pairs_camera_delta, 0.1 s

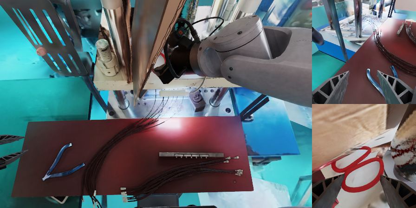R 14 -111 534, -54 -10 84, 64 -69 33, 53. L -396 124 569, 74 -18 64, 52 77 -38, 45. Camera 692, 0 -43 -90

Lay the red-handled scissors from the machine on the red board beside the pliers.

R: position x=+1 y=+2 z=+1 rotation rx=-0.3 ry=+0.3 rz=-0.2 grip=-41 | L: position x=+0 y=+0 z=+0 rotation rx=+0.0 ry=-0.1 rz=-0.1 grip=+1
